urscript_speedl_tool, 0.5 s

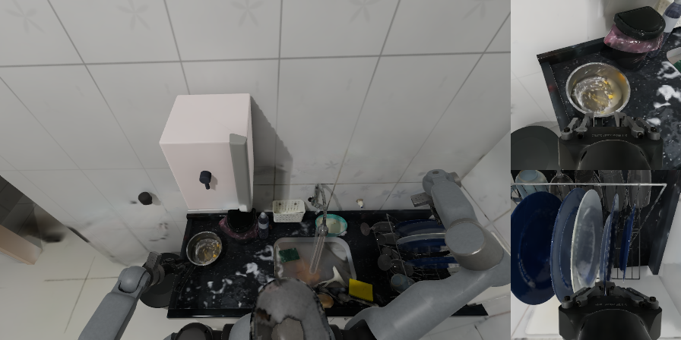R 756 971 513, 45 89 -5, 5 2 100, 5. L -360 1128 422, 33 78 53, 90 -9 -43, 35. Camera 1305, -2 76 65, 100 3 0

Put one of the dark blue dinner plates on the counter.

speedl(in_tool([-0.035, -0.025, -0.157, 0.01, 0.00, 0.00]), a=5) # right
rq_move(255) # right
speedl(in_tool([0.000, 0.000, 0.000, 0.00, 0.00, 0.00]), a=5) # left
rq_move(165) # left
